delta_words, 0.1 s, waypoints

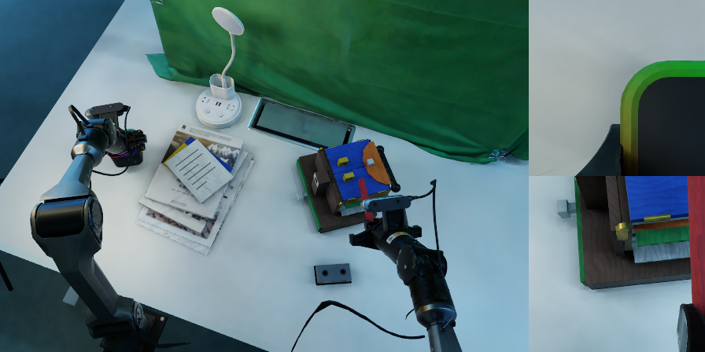R 237 853 277, -11 81 57, 99 3 14, 16. L -372 948 525, -8 93 36, 98 1 18, 76. Camera 1020, 0 91 42, 100 0 0

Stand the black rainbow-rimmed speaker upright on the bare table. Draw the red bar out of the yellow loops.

R left 3 up 14 away 21 tipaway 8 cw 9 tipleft 6 close 16 L left 22 down 13 away 21 tipaway 3 close 41
